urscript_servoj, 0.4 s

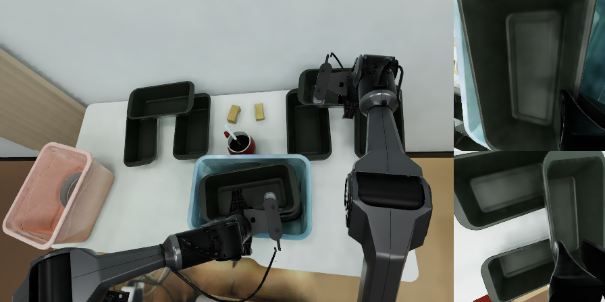R joints -6 138 -118 9 52 -90, 563 -326 191, 33 9 -94, 92 -23 31, 23. L joints -64 124 -88 23 51 2, 245 -80 183, 31 -2 -95, -94 -16 -31, 7. Camera 145 -218 880, 35 27 -90, 7 -96 -26
servoj([-0.1096, 2.4039, -2.0555, 0.1545, 0.9067, -1.5631]) # right
rq_move(197) # right
servoj([-1.1183, 2.1691, -1.5368, 0.4088, 0.8951, 0.0415]) # left
rq_move(237) # left

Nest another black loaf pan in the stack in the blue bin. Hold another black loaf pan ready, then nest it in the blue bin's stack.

servoj([-0.1232, 2.4657, -2.1285, 0.1596, 0.9448, -1.5786]) # right
rq_move(198) # right
servoj([-1.1163, 2.1965, -1.5243, 0.4191, 0.8599, 0.0282]) # left
rq_move(255) # left
